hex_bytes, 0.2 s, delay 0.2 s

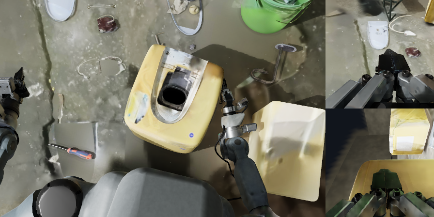R 230 1159 381, -20 -14 97, -3 99 14, 0. L -483 1009 353, -3 42 91, 100 0 3, 0. Camera 1443, 0 98 21, 100 0 0

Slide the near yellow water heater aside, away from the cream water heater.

7D67FE82C84C7E780EFFF800800800800800800FFF
